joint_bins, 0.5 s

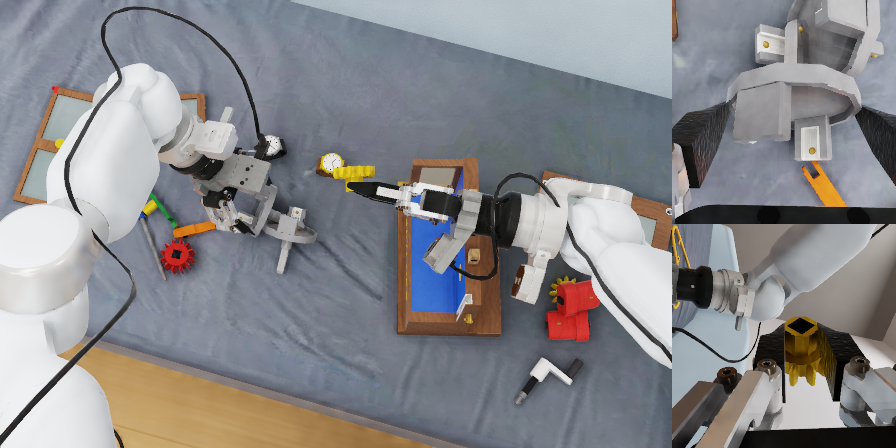R joints 1 73 -79 47 -58 28 66, 490 149 322, -8 99 8, -27 -10 96, 20. L joints 7 -60 53 -25 -18 -23 61, 523 298 44, -1 -46 -89, -100 4 -1, 78. Camera 85 59 1417, 31 9 -95, 27 -96 0

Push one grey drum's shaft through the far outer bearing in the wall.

128 128 128 128 128 128 128 0 121 155 126 79 127 153 132 96
